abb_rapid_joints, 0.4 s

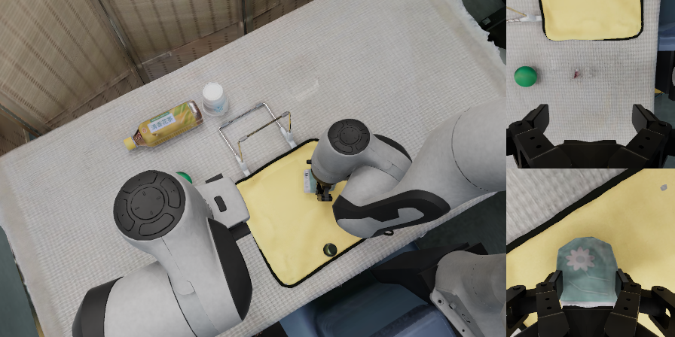R joints 19 14 8 -153 -7 166 104, 365 -59 31, -1 0 -100, -89 45 0, 51. L joints -1 -41 1 -153 0 112 44, 326 246 317, -2 -2 -100, -100 -1 2, 85. Camera 233 195 1018, 23 -12 -97, -44 -90 0
T_ROB_R: MoveAbsJ [18.6,13.6,7.5,-152.6,-7.1,165.6,104.5], vmax, fine, tool0;
T_ROB_R: g_MoveTo 51.0;
T_ROB_L: MoveAbsJ [-1.1,-40.5,0.8,-153.2,-0.4,111.7,44.3], vmax, fine, tool0;
T_ROB_L: g_MoveTo 84.9;

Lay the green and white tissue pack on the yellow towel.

T_ROB_R: MoveAbsJ [18.8,13.6,7.4,-151.9,-7.3,165.3,104.7], vmax, fine, tool0;
T_ROB_R: g_MoveTo 11.3;
